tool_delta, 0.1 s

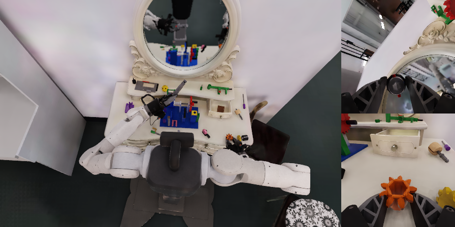R 387 1230 464, -19 43 88, 98 3 20, 30. L 26 936 612, 86 -26 44, -18 65 74, 31. Camera 1242, 1 88 47, 100 -1 0

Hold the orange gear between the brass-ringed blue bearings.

R505500498500500500470 L498503501497501498469
